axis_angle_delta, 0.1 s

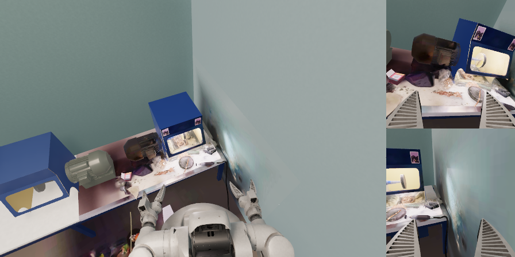R 346 -252 236, 94 3 -35, 4 -100 2, 119. L 342 278 230, 92 2 -39, 14 -95 29, 119. Camera -122 46 1322, 65 -2 -76, -6 -100 -2

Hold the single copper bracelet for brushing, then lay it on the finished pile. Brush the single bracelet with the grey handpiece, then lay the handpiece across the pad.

right position: 0.7 0.8 -0.9; rotation: -0.91 -0.17 0.39 2.3; gripper: 7.8
left position: 1.1 -0.7 -0.9; rotation: 0.17 0.36 -0.92 2.5; gripper: 7.8
